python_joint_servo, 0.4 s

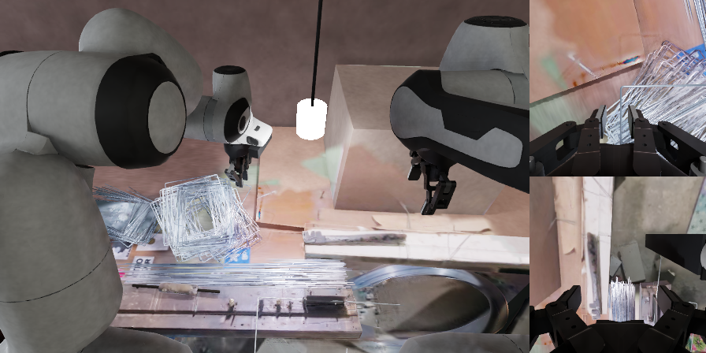R joints -1 -41 0 -153 -1 113 45, 335 -257 313, 3 -2 -100, -100 1 -3, 85. L joints -7 15 -6 -122 2 137 52, 557 128 143, 0 0 -100, -94 35 0, 26. Camera -122 22 792, 73 4 -69, 3 -100 -3
right.servo_j([-0.014, -0.724, 0.007, -2.668, -0.014, 1.973, 0.793])
right.gripper.move(0.085)
left.servo_j([-0.117, 0.261, -0.097, -2.130, 0.032, 2.387, 0.904])
left.gripper.move(0.026)

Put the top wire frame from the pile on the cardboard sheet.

left.servo_j([-0.117, 0.254, -0.096, -2.154, 0.035, 2.405, 0.896])
